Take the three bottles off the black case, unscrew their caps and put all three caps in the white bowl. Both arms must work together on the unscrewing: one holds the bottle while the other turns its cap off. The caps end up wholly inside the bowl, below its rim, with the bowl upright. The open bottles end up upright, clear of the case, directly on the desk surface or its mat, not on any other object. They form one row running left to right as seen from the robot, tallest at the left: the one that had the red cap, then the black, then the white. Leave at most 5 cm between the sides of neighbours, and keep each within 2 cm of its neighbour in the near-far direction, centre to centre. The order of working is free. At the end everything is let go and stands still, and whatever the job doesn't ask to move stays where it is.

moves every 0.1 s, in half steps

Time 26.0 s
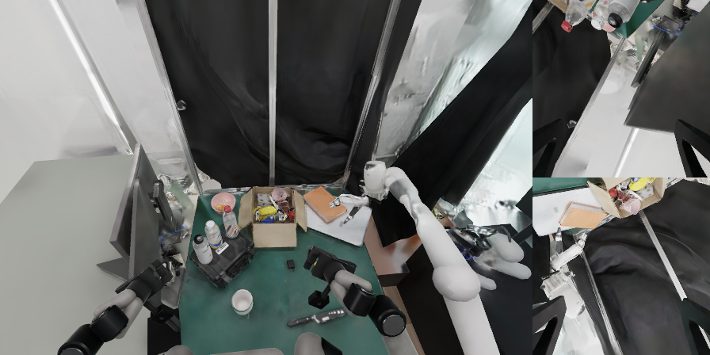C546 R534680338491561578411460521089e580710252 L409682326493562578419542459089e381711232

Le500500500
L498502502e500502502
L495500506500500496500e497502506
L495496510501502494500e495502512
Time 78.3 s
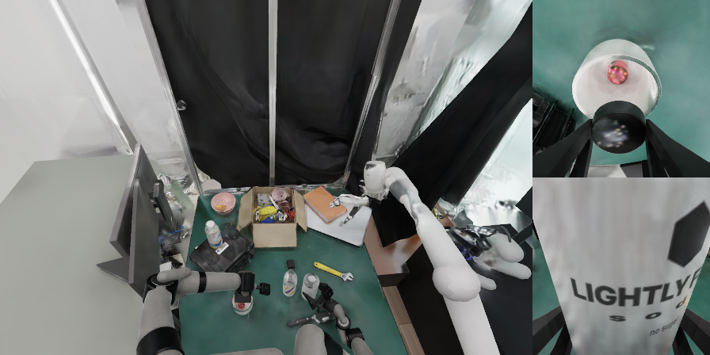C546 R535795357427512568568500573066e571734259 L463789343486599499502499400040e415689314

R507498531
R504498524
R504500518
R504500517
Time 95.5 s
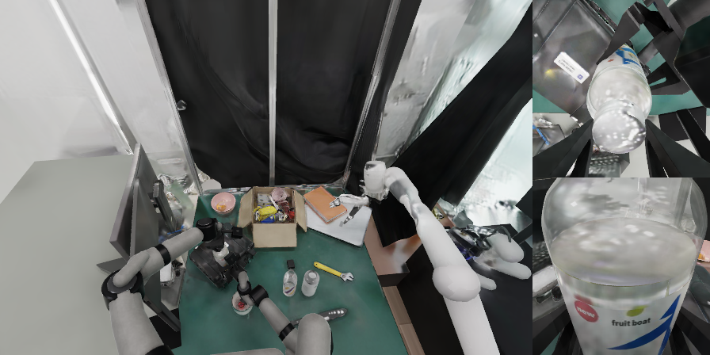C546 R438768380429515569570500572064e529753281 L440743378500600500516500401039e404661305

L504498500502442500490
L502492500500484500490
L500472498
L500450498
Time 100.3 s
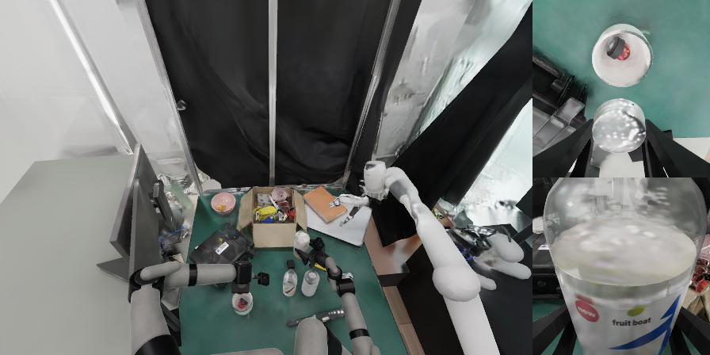C546 R528760390427515567568501573063e565739268 L462769345486599500503500400039e410676312

R579518492 L502572498502502502490
R557516493 L509552493
R549518489 L507554495
R552516483 L503560506
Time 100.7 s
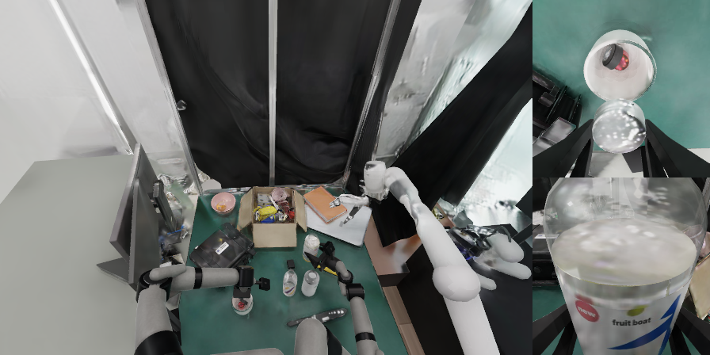C546 R539765388427515567568501574063e566739267 L463780344486599499503499400039e413683313

R570526481 L500574504
R554524485 L502554496
R542526482 L506524501
R544524478 L504506504
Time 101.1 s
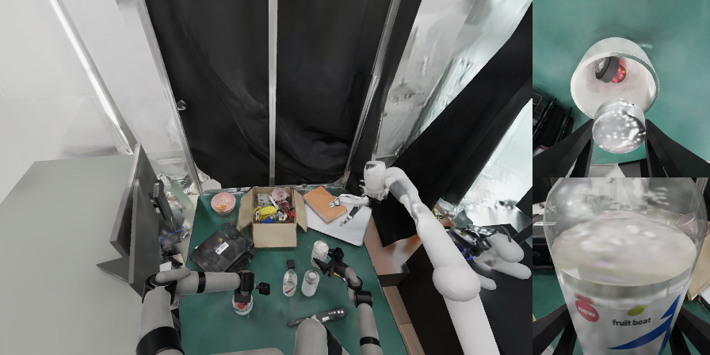C546 R548771384427516567568501574063e566739266 L463789343486599498503498400039e414689314

R559534474 L501502508
R546528480 L499502510
R533530475 L499502510
R527532468 L499502510
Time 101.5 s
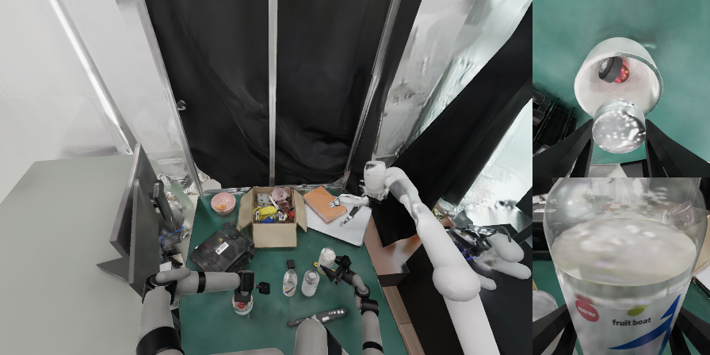C546 R556778379427516567568500574063e565740265 L463789344486599499502499400039e414689314

R534544463 L500500504
R527540470
R512532475
R506522478
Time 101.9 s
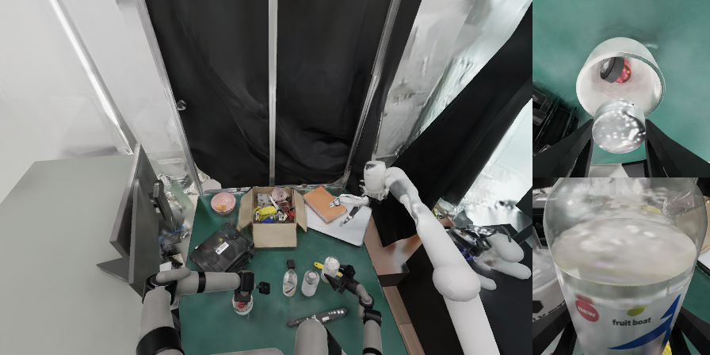C546 R560786373428515567568501573063e564741265 L463789344486599499502500400039e414689314

R508522479
R508522481
R506520482
R505514486500504500490e489510493
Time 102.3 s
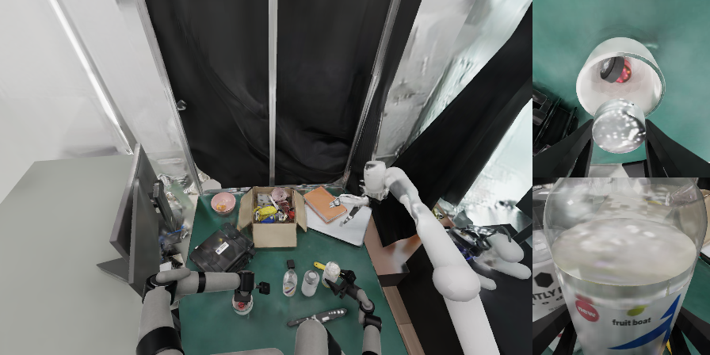C546 R561790369428516567568501573063e563742264 L463789344486599500502500400039e414689314

R505510488
R505510488
R503508490 Le506492503
R507508491 Le506492503
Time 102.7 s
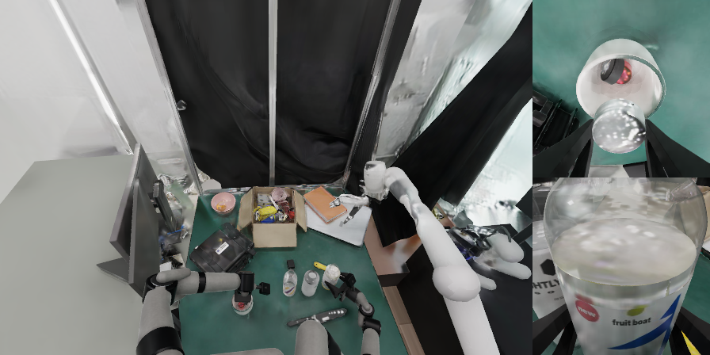C546 R561793367429516568569501572063e561744263 L463789344486599500501500400039e414689314

R507506493
R504504496
hold
hold
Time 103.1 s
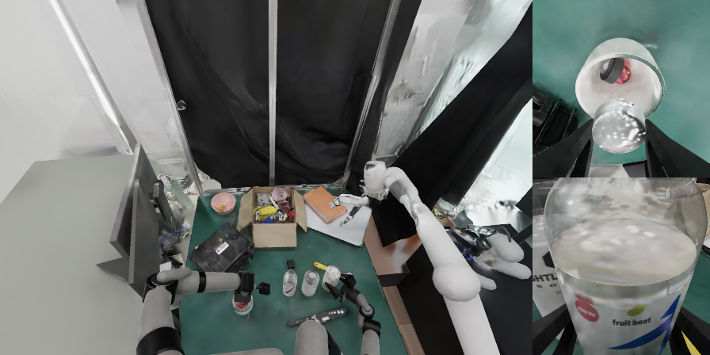C546 R561794366429516568569502572063e561744263 L463789344486599500501500400039e415689314

R504498500
R504496500
R502498500
R502496500
R502496502
hold
R502514500 L498528500
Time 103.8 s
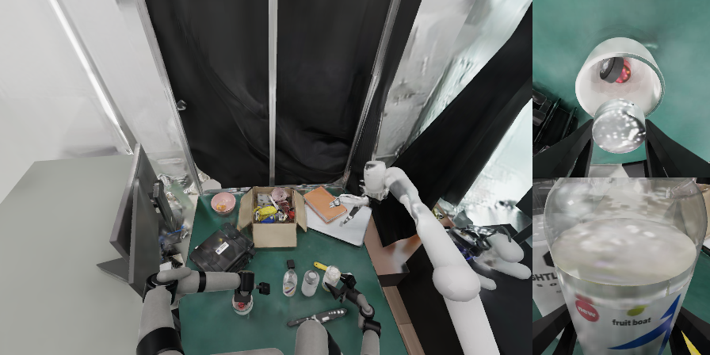C546 R561794366429515569569501572063e560744264 L463789344486599500502500400039e415689314

R502528500 L494556501
R498538502 L488578495
R494534501 L489584485
R494522503 L495566489
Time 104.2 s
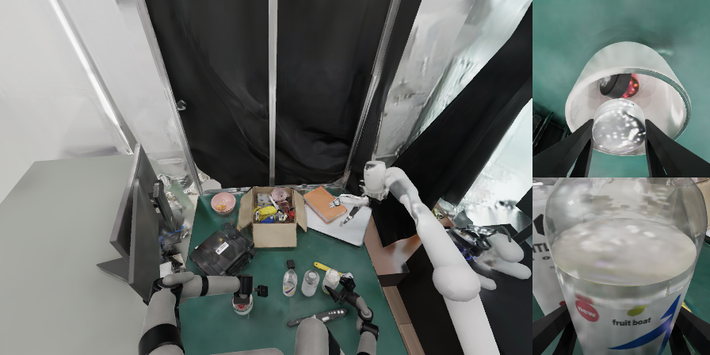C546 R562801366429516569570501571063e558745269 L460802345486599500503500400039e417696314

R497514506 L499542492
R497516506 L501528494
R494514503 L500516496
R494510501 L499510494
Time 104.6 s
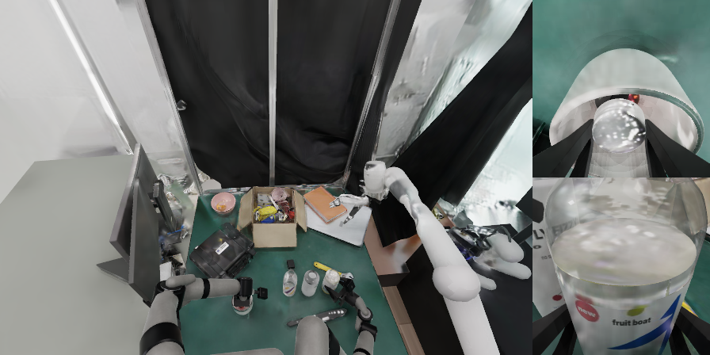C546 R562803366429515569570501571063e557745273 L460806345486599500503500400039e418699314

R494506499500498500515 L500506496500502500514
R496502502500498500515 L500506496500502500507
R496502502500498500512 L500504496
R496508496 L498504496
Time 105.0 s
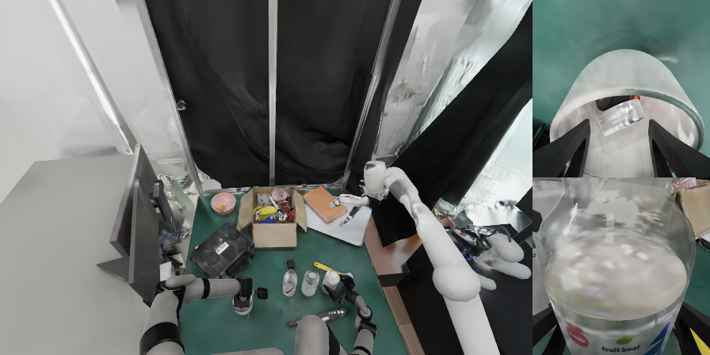C546 R562801368429514569569498572076e556745274 L460807345486599500502500400046e418700314

R495512491 L498504496
R497512492 L500502496
R498508496
R507506491 L502490498
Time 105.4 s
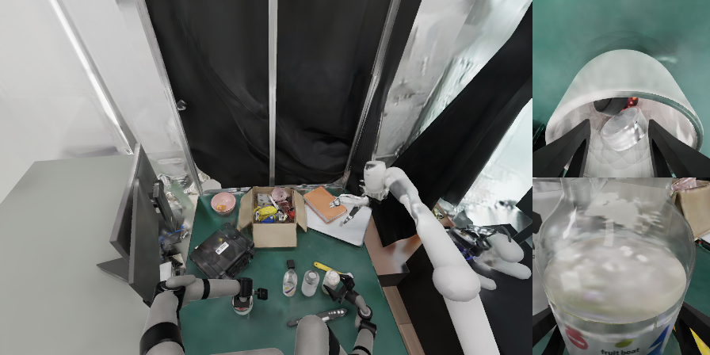C546 R562801368429514569569498572076e556745274 L460807344486599500502500400046e417699314

R513504485 L502478498
R527502470 L506450501
R540496462 L506428503
R533498469 L497442508
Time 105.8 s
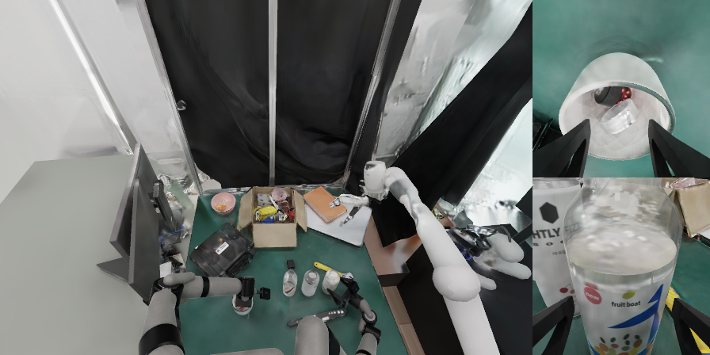C546 R566801363429514569570500572076e557745272 L463799344487599501499501400046e417695314

R531498469 L499442508
R535492465 L502432500
R533494469 L506440503
R533490467 L503442508
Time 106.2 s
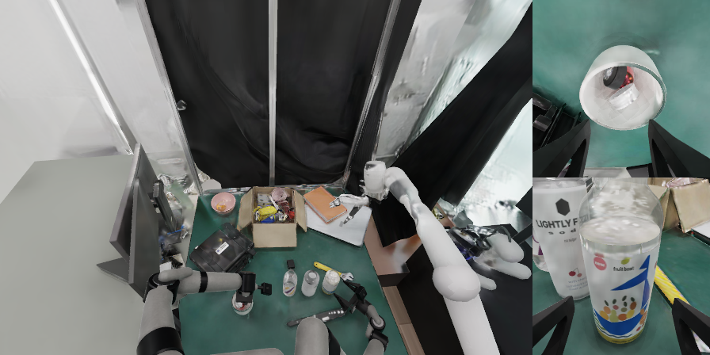C546 R572800358429514569570500572076e559744270 L465789344487599502499501400046e416689314

R529484469 L498444500
R531482469 L504440502
R518488484e521486486 L503460506
R511490487e521484488 L498470502
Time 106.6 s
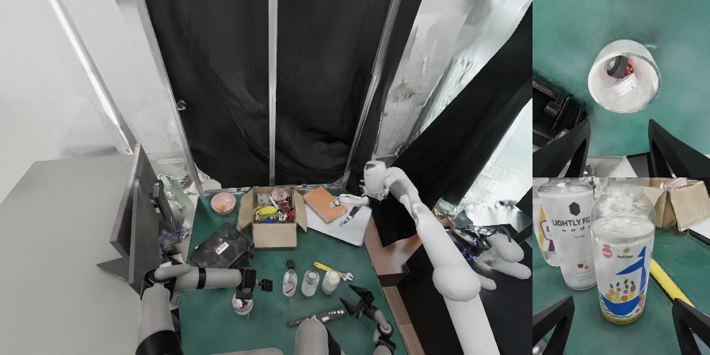C546 R577798352429514569570501571076e562743265 L465781345486599502499502400046e415683314

R515490485 L498470498
R521488486 L502466500
R515488489 L502468502
R509488493 L500474498
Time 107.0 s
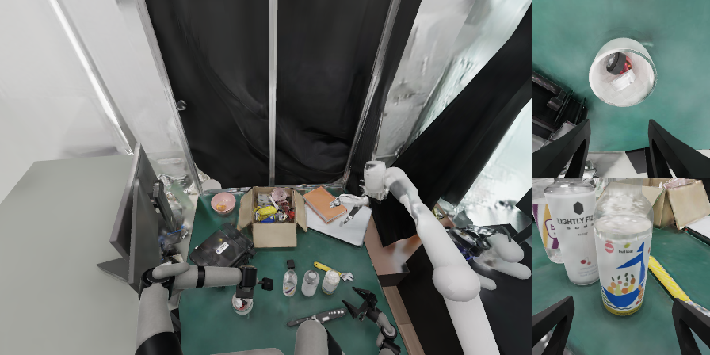C546 R580797350429514569570501571076e564741263 L466777344486599501500501400046e415680314

R509490493 L498476500
R509490493 L500476500e506472499
R509490493e517486494 L500476500e506472499
R507492493e517486494 L499480506
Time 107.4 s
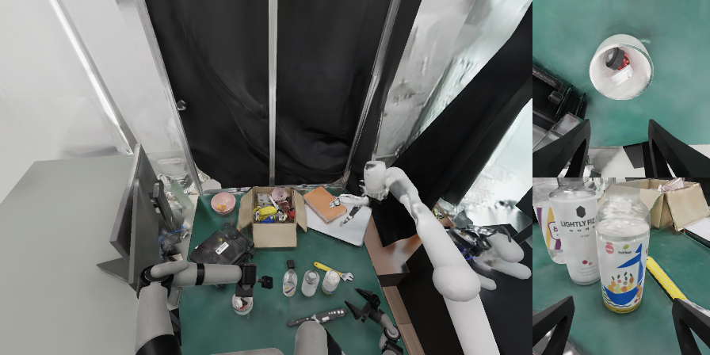C546 R581796348429514569570501571076e565740262 L466773344486599500501500400046e415677314

R504494496 L500490500
R504496502 L500494498
R502494504 L500494500
R502494504 L502494500
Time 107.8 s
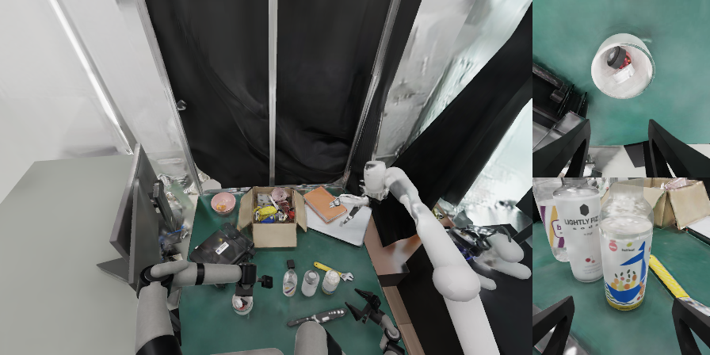C546 R581796347429515568569501572076e566740262 L466773344486599501501501400046e415676314

R502494504 L502494498
R502496502 L502496500
hold
hold
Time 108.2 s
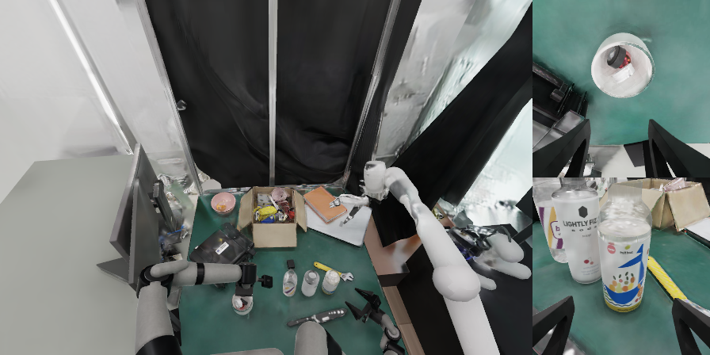C546 R582795348429514569569500572076e566739262 L465772344486599500501501400046e415676314

hold
hold
hold
hold
